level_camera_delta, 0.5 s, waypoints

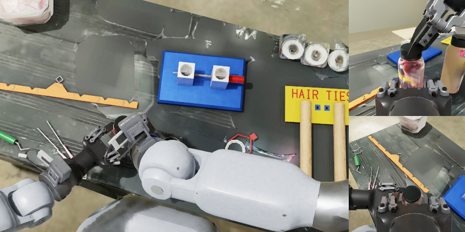R -120 974 199, -36 82 45, 78 0 63, 57. L -118 1057 205, 66 42 63, 69 0 -72, 51. Camera 1134, 0 98 22, 100 0 0

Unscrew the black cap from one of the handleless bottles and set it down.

R499504503500500500443 L500500500500500500460
